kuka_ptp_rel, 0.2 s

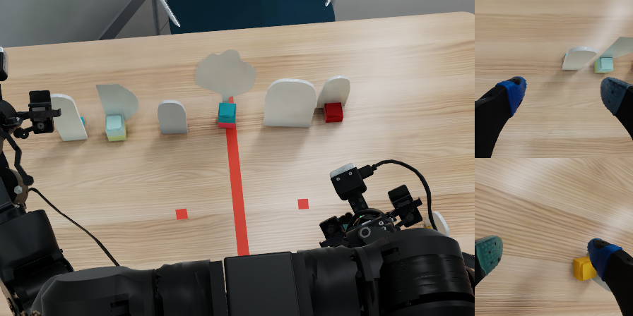R joints -2 48 -48 102 21 -38 -45, 234 -224 80, 54 -23 -81, 20 -90 39, 76. L joints -28 -28 -14 74 -24 -22 66, 415 318 221, 67 -2 -74, -3 -100 0, 71. Camera -154 39 1120, 44 -5 -90, -11 -99 0

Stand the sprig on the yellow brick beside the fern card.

R: PTP_REL {A1 -0.08, A2 -5.68, A3 4.76, A4 -0.55, A5 -4.54, A6 -2.99, A7 -8.76}
R: GRIP(76.1)
L: GRIP(71.4)
